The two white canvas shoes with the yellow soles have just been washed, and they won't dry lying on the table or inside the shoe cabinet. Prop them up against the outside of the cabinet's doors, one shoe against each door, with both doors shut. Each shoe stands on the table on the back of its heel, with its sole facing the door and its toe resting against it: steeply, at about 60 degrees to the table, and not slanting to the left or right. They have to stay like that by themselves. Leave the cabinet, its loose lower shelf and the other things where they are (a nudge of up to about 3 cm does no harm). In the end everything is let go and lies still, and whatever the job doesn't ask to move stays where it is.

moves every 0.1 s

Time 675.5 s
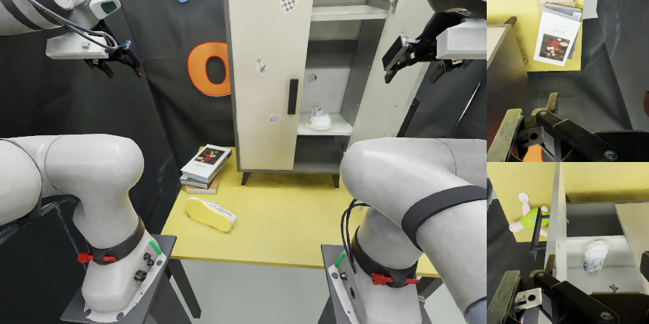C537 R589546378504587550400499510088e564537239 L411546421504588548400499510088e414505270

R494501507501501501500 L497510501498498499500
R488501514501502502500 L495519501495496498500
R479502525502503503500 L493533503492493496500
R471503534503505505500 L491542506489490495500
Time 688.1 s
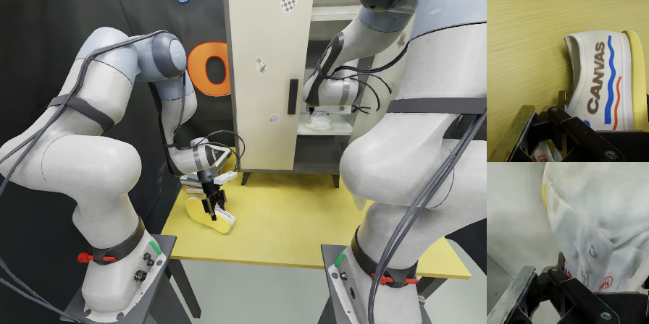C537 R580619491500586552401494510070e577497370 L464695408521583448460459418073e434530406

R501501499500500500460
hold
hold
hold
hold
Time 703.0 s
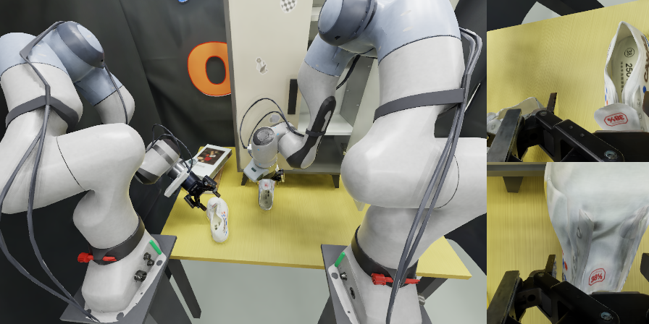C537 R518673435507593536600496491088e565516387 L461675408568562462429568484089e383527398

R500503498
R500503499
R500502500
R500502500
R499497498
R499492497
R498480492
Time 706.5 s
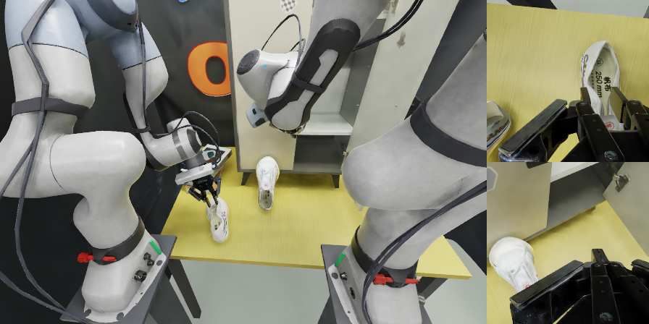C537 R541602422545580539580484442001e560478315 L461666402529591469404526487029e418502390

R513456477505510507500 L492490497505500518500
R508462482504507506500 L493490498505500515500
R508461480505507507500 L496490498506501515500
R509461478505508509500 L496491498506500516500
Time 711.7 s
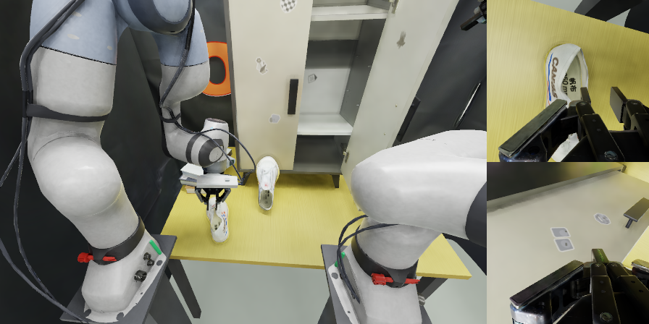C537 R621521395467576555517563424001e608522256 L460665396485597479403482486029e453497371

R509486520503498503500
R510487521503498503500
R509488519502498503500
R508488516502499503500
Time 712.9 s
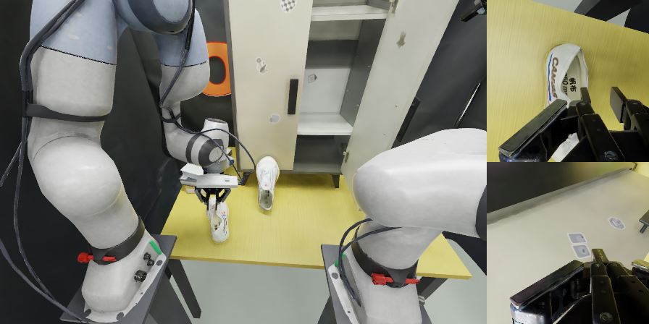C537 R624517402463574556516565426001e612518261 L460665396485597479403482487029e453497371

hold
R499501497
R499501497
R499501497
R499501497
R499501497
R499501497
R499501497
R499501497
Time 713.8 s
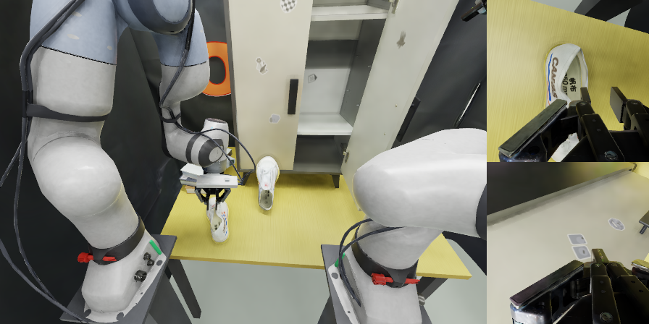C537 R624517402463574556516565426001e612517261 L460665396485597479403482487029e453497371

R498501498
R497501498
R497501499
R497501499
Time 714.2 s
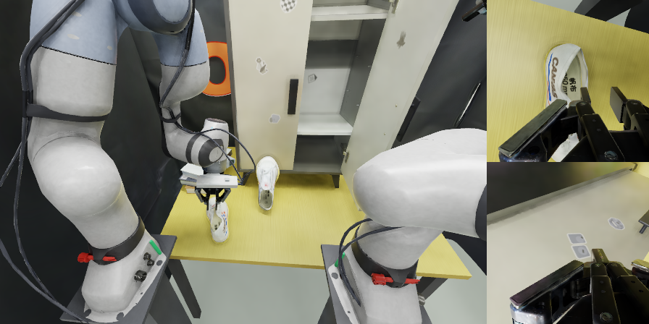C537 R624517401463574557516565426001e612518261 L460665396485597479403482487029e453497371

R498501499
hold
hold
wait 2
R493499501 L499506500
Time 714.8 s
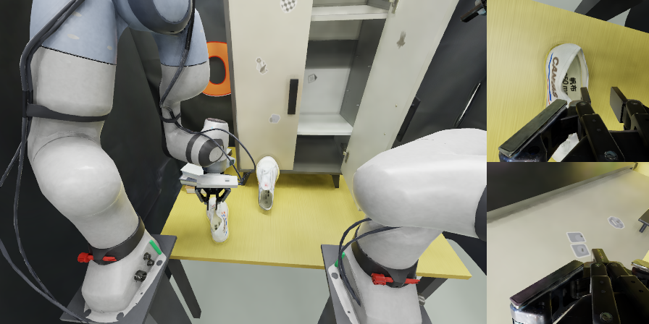C537 R624517401462573557516565426001e612519260 L460665396485597479403482487029e453497371

R486500501 L499511500
R472500502 L497523501
R461500503 L496533501500501500500
R464500503 L496534501
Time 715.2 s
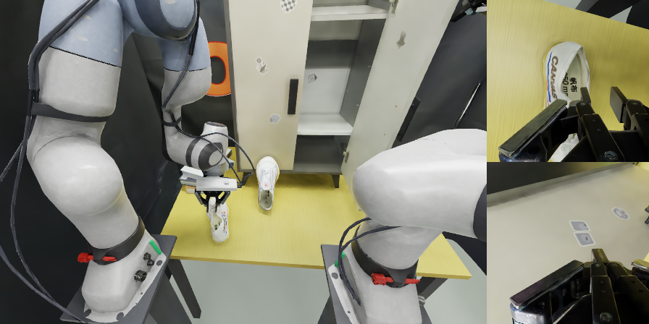C537 R616517402463574556519565426001e610518259 L460670396485597480402482487029e455501375

R461500503501502502500 L495539501
R459500504501502504500 L496542502
R463500503501503504500 L497537502
R458500506501502505500 L497538502499500500500
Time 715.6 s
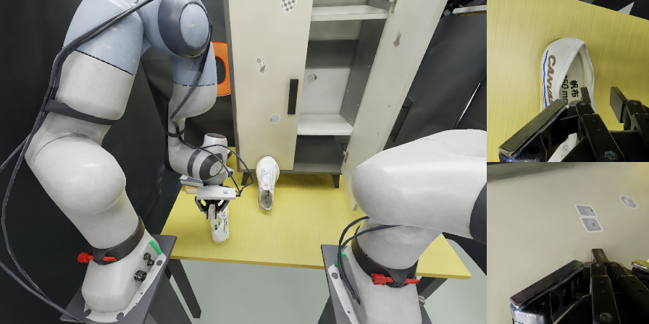C537 R605517403463573557518566427001e608519257 L458681396484597480402482488029e458510383

R453500508501502505500 L497538502
R457500509501501505500 L498533502
R455499513501501505500e507502503 L498528502
R454499516501501506500 L499522501
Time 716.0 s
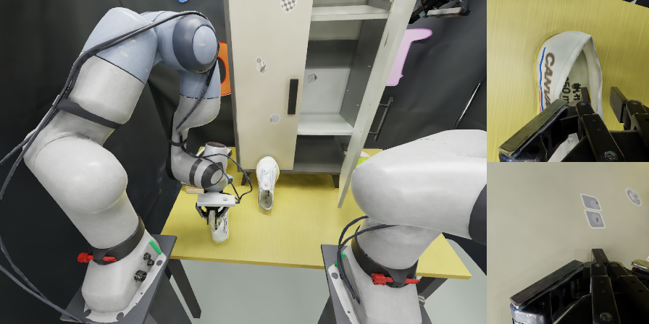C537 R594517405462571559515568428001e607519257 L457690397484597479402482489029e460519388

R458498516500501506500 L499516501
R456498520500500506500 L500509500
R455497525500500506500 L500504500
R460497525500500506500 L500502499
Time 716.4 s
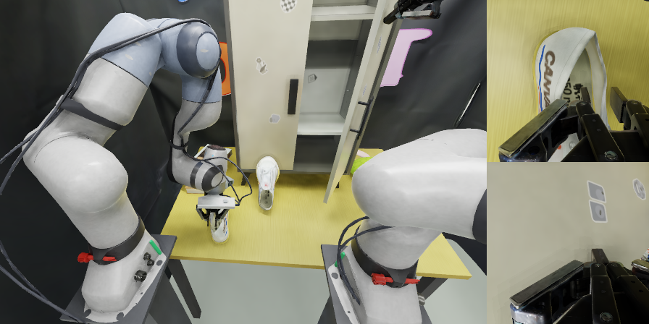C537 R583517410460568561512570430001e609518258 L457692397484597479402482489029e461522390

R461497532499500505500 L500502499
R462497537499500505500 L500502499
R467497536498501504500 L500502499
R468497541498501504500 L500502499
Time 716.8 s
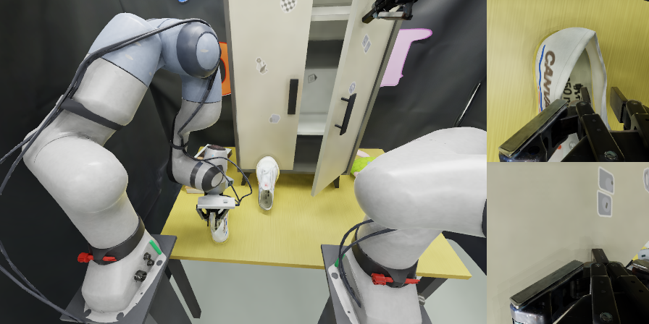C537 R574517417457566562510572431001e611514263 L457692397484597479402482489029e461522390

R469497544498501504500 L500502499
R473496541498501504500 L500502499
R477496541498501503500 L500502499
R483495539498501503500 L500502499
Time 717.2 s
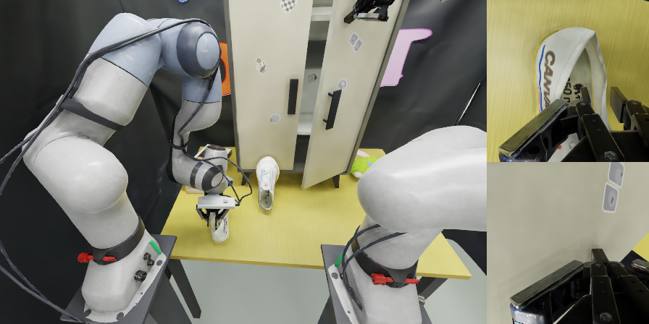C537 R566518426456564563508572432001e612507270 L457692397484597479402482489029e461522390

R487494537498501503500 L500502499
R490493534498501503500 L500502499
R492493530498501502500 L500502499
R494493525 L500502499
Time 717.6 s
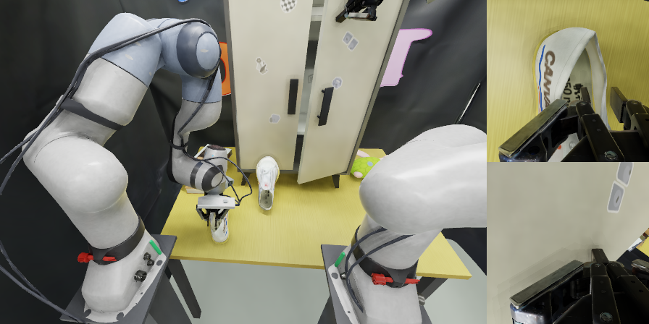C537 R563518432455563563506573432001e612502276 L457692397484597479402482489029e461522390

R495493523 L500502499
R496494521 L500502499
R496494522498501502500 L500502499
R495494522498501502500 L500502499
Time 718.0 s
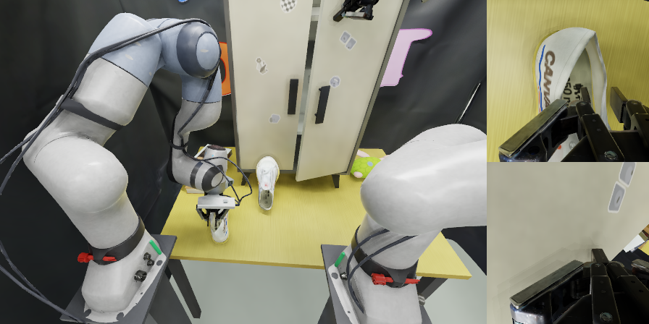C537 R563517435455563563506573432001e612500279 L457692397484597479402482489029e461522390

R495494522 L500502499
R495494520 L500502499
R496495517e503491519 L500502499
R497495515e503492517 L500502499
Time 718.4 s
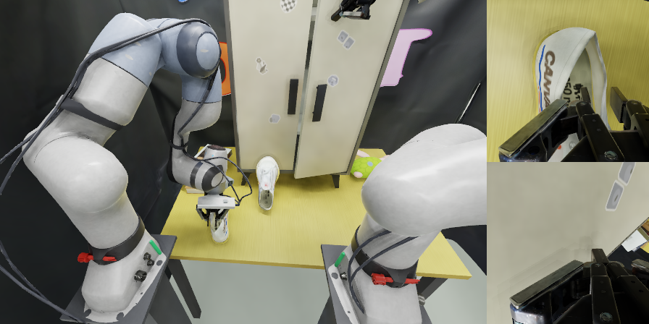C537 R562517437454563563506573431001e612499281 L457692397484597479402482489029e461522390

R498495513 L500502499
R499495513 L500502499
R499495512 L500502499
R499496511 L500502499
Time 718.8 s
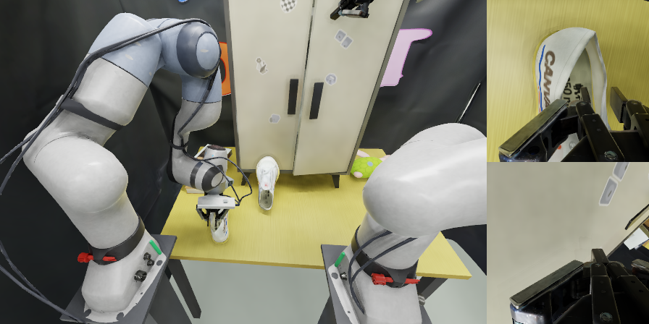C537 R561516438454562563504572431001e613499283 L457692397484597479402482489029e461522390

R500498509 L500502499
R501500505 L500502499
R502501502 L500502499
R503501499 L500502499
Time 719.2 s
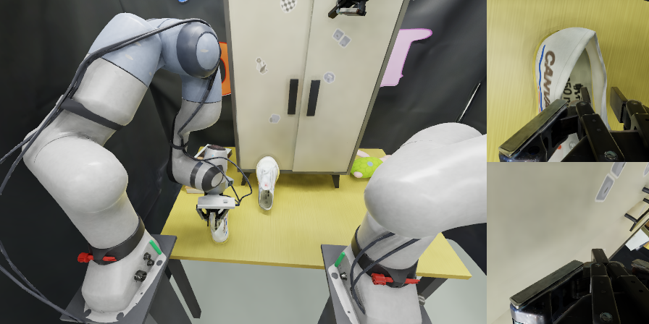C537 R561516441455564562504572430001e612497285 L457692397484597479402482489029e461522390

R502501497 L500502499
R502501496 L500502499
R501500496 L500502499
R501500496 L500502499
R500500496 L500502499
R500500496 L500502499
R500499496 L500502499
R501499497 L500502499
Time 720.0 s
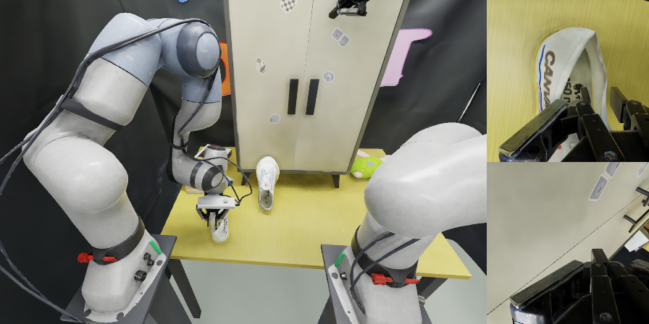C537 R561516441455564562505571430001e612497285 L457692397484597479402482489029e461522390

R500500497 L500502499
R500500498 L500502499
L500502499
R500502499 L500502499
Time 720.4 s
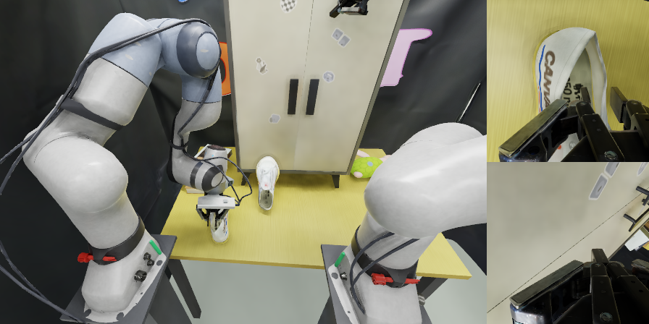C537 R561515440455564562505572430001e613497285 L457692397484597479402482489029e461522390

R500502499 L500502499
R500502499 L500502499
R500502499 L500502499500500500472
L500502499500500500472
L500502499500500500473
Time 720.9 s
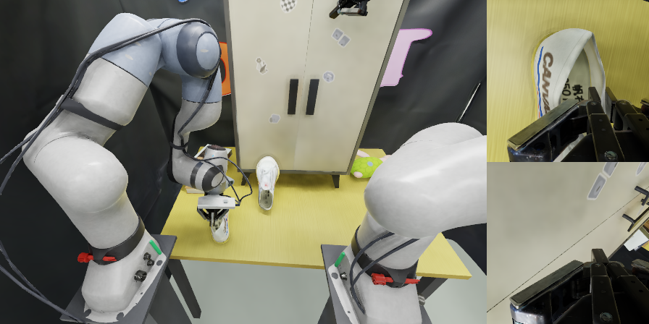C537 R561516440455564562505571430001e613497285 L457692397485597479402482489011e461522390

L499502500500500500490
L499502500500500500491
L499502500500500500491
L499502500500500500491
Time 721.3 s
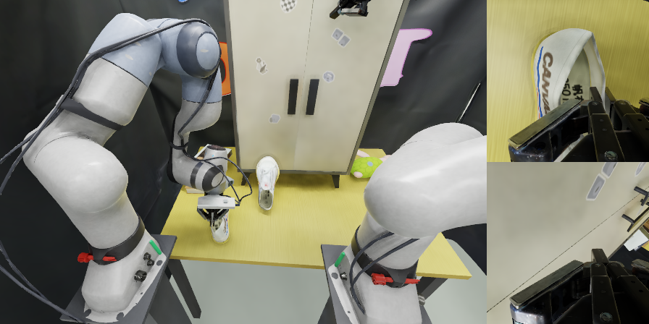C537 R562516440455564562505571430001e613498285 L457692397485597479402482489009e461522390

L499502500
L499502500
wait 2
L499493500
L499485500
L502466497
L505447494500499501492
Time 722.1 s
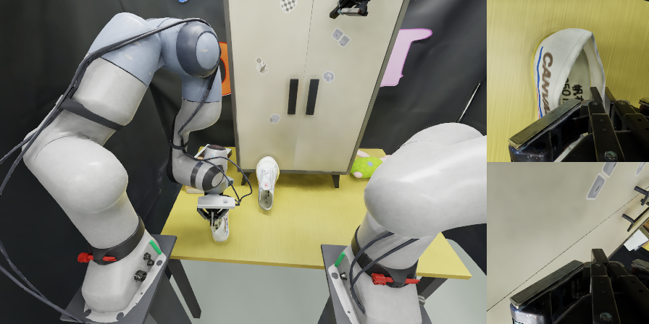C537 R561516440455564562505571430001e613498285 L457691397485597479402482489009e461520388

L516432483500498503492
L525422471499498504492
L521434472500498504492
L527436465501498505492
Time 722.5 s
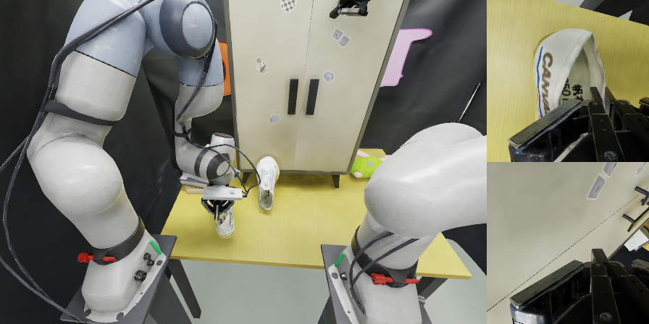C537 R561516440455564562505572430001e613498284 L463679395484596478402481489009e461509379

L529439462501498506492
L537439461503498508492
L545437462505499508492
L545442469507500508492
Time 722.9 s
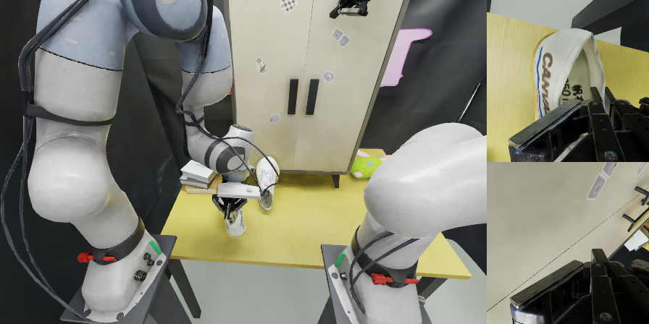C537 R561516440455564562505572430001e613498284 L478664384477595480404475488009e463498361

L541449476508501507492
L536456484508501507492
L523467492506500505492
L524471498507501506492
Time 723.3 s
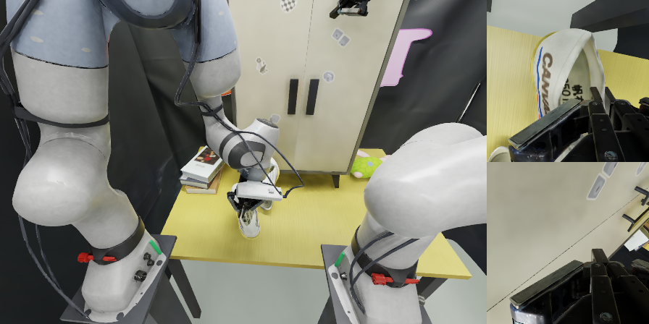C537 R561516440455564562505572430001e613498284 L490655378473595486405471489009e462493350

L528473501509502506492
L535472502512502507492
L529475501510502506492
L532479503512502506492
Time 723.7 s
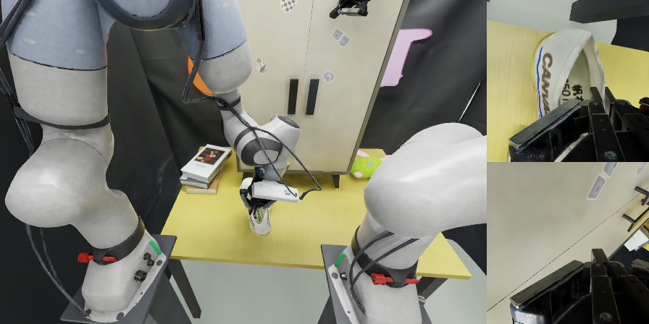C537 R561516440455564562505572430001e613498284 L499651377469595493406468490009e463493347

L533483508513503506492
L538486513516504507492
L530489513513503506492
L533493516515503506492
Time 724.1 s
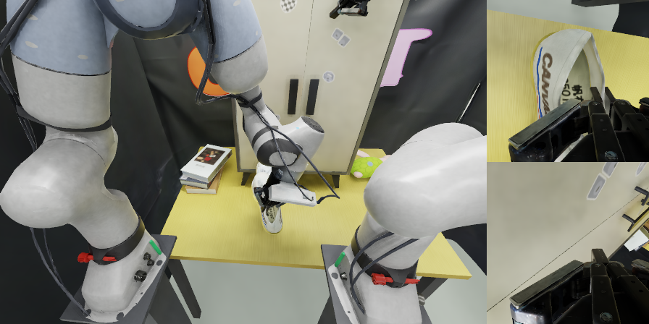C537 R561516440455564562505572430001e613498284 L511649378466594504406466491009e468495343

L534495521517504506492
L539496525519504505492
L532494521516503504492
L533496523517504504492
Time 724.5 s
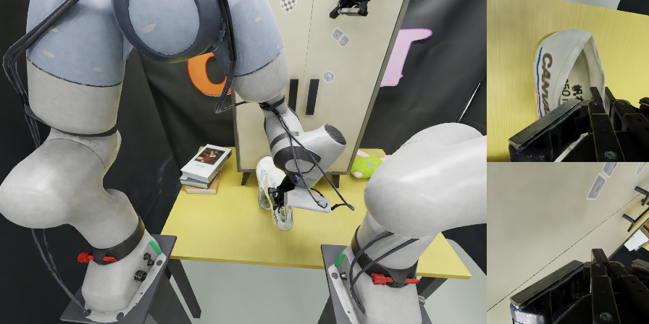C537 R561516440455564562505572430001e613498284 L521650381464592515407465492009e474500340

L534497527518504504492
L539498531520505503492
L532495527518503502492
L533497528518504502492
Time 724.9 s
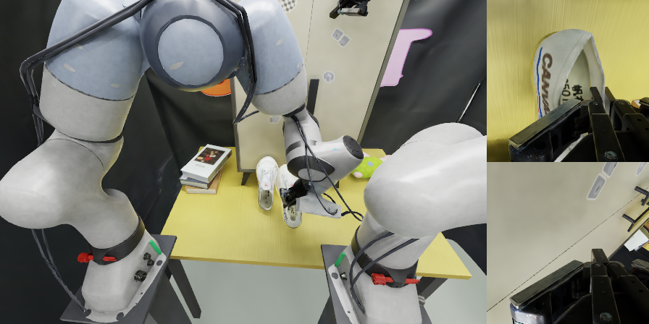C537 R561516440455564562505572430001e613498284 L531654387464589529407464493008e482508337

L534498531520504501492
L538499534521505500492
L531495529518503500492
L533497530519504499492
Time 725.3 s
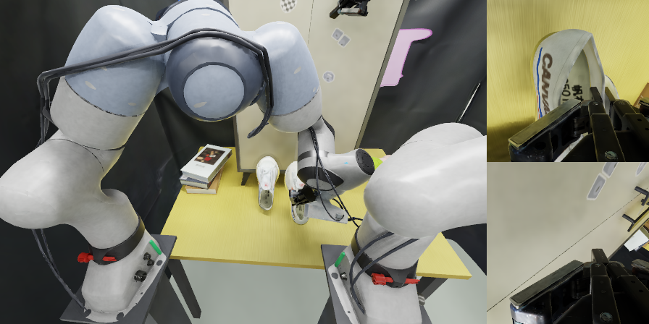C537 R561516440455564562505572430001e613498284 L540658393466585541406465494008e488517335

L534497533520504499492
L538498536521505498492
L541500537522506497492
L543502538523506496492
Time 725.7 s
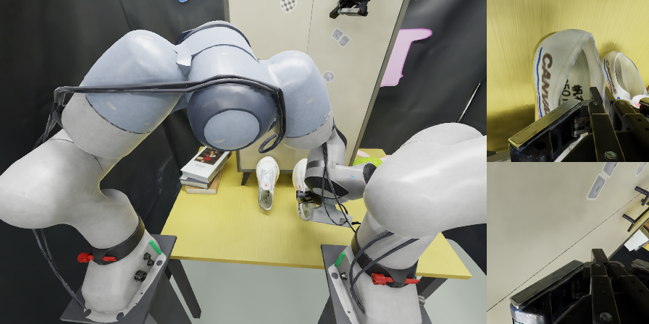C537 R561516440455564562505572430001e613498284 L549663400469579553406467494008e493527332

L539500534521505495492
L540501534520506494492
L542500535521507493492
L534494530518505494492
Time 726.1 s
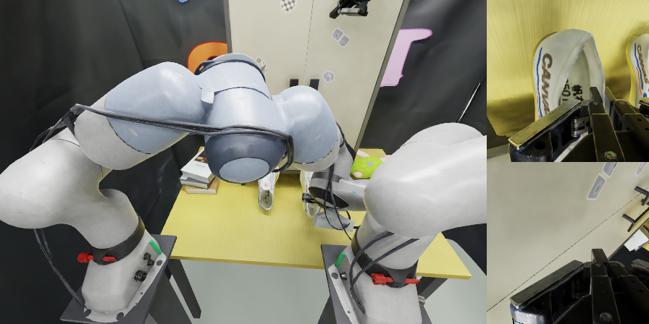C537 R561516440455564562505572430001e613498284 L557670407475573564404471496008e497539331

L535493530517505494492
L536493530518505493492
L536492533517505493492
L533492535516505493492
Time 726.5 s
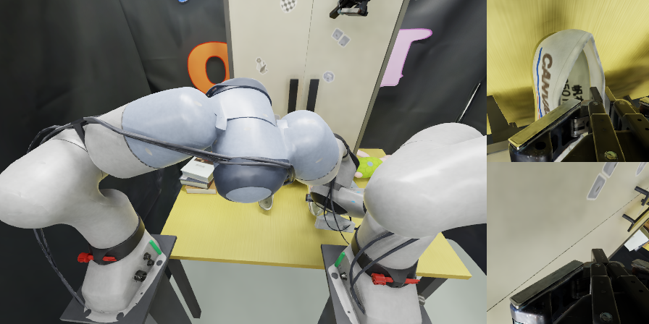C537 R561516440455564562505572430001e613498284 L563674414480568571403475497008e499549331

L528493536514504494492
L523493535511503495492
L519490531509502496492
L517490526508501496492
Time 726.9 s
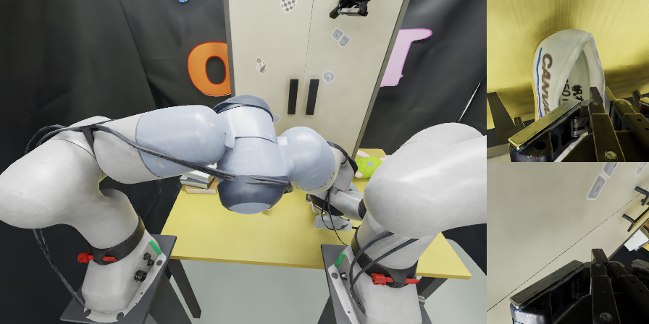C537 R561516440455564562505572430001e613498284 L566679421482565574403476498008e499557333

L516489522508501496492
L515488518507501497492
L514488515507501497492
L514487514507501497492
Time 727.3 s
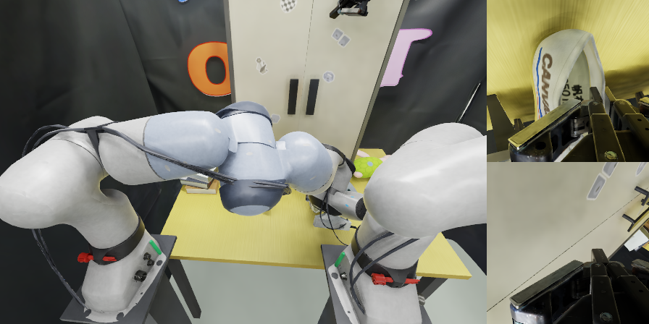C537 R561516440455564562505572430001e613498284 L566682424483564575403477498008e499561335

L513487512507501497492
L513490511506501497492
L513493511506501497492
L513492510506501497492
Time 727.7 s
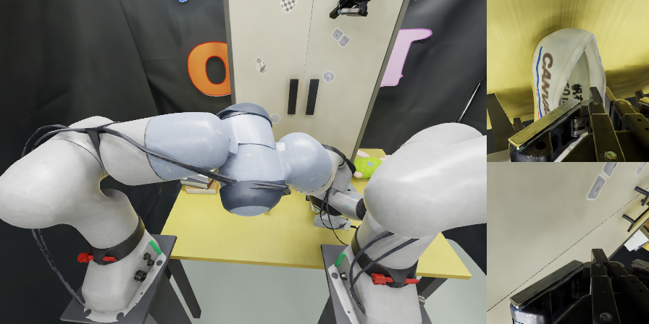C537 R561516440455564562505572430001e613498285 L566682424482563575403476497008e499562336

L513492510506501497492
L513492510505502496492
L513492510505502496492
L513492510505502496492
L513492510505502496492
L513492510505502496492
L512492509505502496492
L511491508505502496492
L509489506505502496492
L511490507505502496492
L512491508505502496492
L512492508505502496492
L512493508505502496492
L512493508505502496492
L512493508505502496492
L512493508505502496492
L512493508505502496492
L512493508505502496492
L512493508505502496492
L512493508505502496492
L513493508505502496492
L513490508505502496492
L513486508505502496492
L513484509506502496492
L513482510508502496492
L513482512509502496492
L513483513510502496492
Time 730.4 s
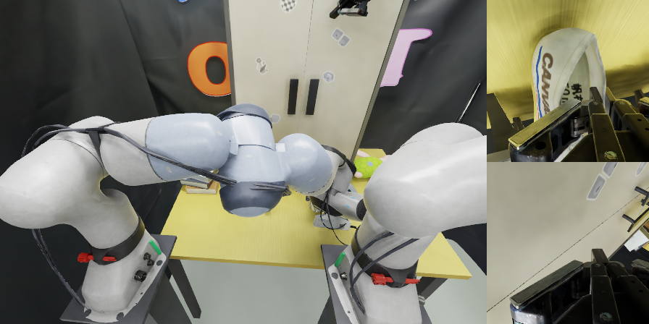C537 R561516440455564562505572430001e613498285 L566682424482563576403476497008e499562336

L513483513510502496492
L513483513510502496492
L513483513509502496492
L513483513509502496492
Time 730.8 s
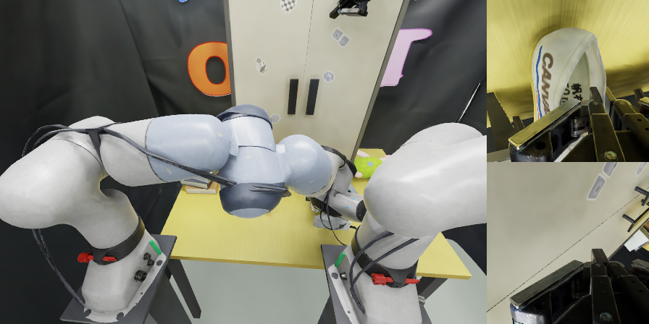C537 R561516440455564562505572430001e613498285 L566682425482562576403476497008e499563335

L513483513509502496492
L513483513509502496492
L513483513509502496492
L513483513509502496492
L507490507504501498492
L501498501500500500492
L501498501500500500522
L501498501500500500522
L501498501500500500522
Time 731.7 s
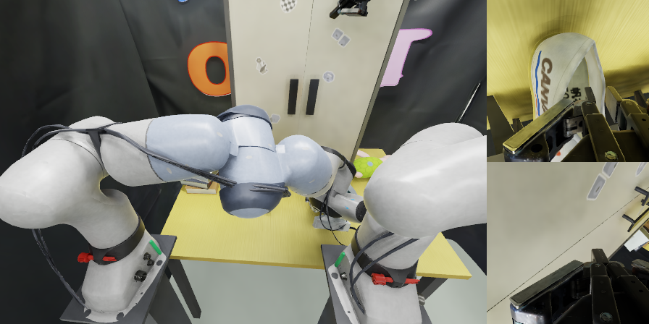C537 R561516440455564562505572430001e613498285 L566683424482563576403476497025e499563336

L503494503501500500511
L505490504
L505490504
L505490504
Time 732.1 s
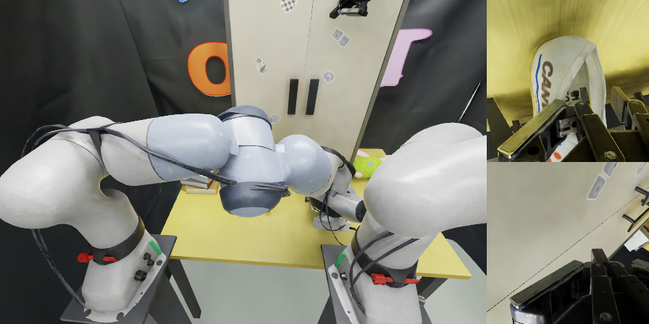C537 R561516440455564562505572430001e613498285 L566683424482563575403476497031e499563336

L503491504
L501493503
L498494502
L498495501
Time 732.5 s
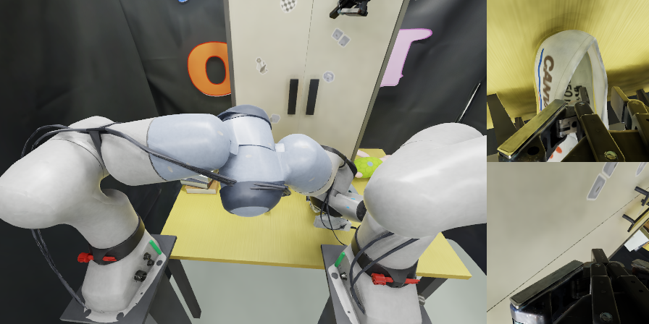C537 R561516440455564562505572430001e613498285 L567682424483563576403476498031e499563336

L498492496
L498489491
L497482480
L496478468
